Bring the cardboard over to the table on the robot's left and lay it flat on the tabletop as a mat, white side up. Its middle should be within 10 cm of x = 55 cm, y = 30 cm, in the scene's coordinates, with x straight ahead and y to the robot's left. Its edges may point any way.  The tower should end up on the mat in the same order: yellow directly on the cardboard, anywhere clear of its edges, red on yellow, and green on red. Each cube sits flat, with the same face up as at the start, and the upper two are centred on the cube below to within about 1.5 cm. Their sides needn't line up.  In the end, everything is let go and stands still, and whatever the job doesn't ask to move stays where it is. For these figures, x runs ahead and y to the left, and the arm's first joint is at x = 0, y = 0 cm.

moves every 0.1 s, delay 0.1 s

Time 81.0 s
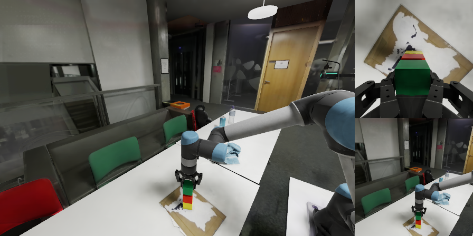C522 R513648374500600500598500482047

R501507501
R501506501499500499539
R501505501499500499539
R501497500499500500539
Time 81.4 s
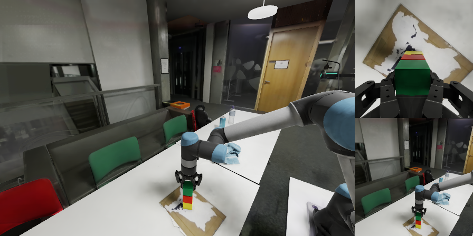C522 R513649374500600500598500482047

R500489500500500500539
R500482499500500500531
R499476500500500500517
R499472500
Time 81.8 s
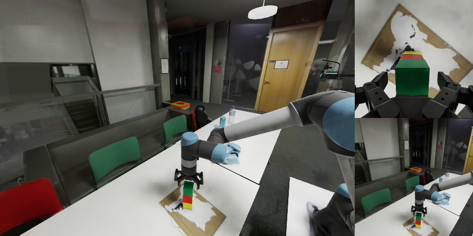C522 R514649375501600500598499482084

R498471500
R498470500
R498470500
R499469500
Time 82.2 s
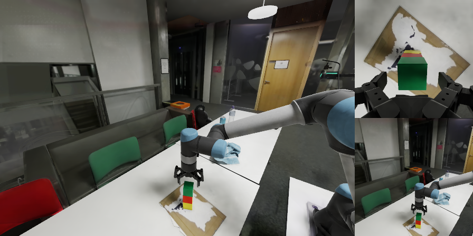C522 R514644375501600499598499482085

R499468500
R499468500
R499469500
R499475500
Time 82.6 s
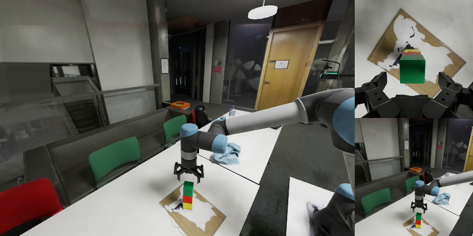C522 R514638375501600499598498482085

R499481500
R499486500
R499489500
R499492500
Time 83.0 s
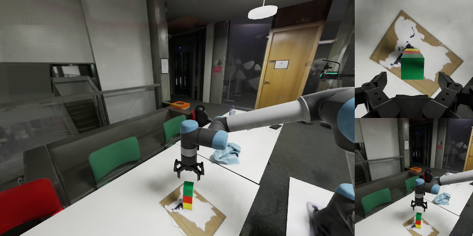C522 R514634375501600499598499482085

R499495500
R499498499
hold
hold
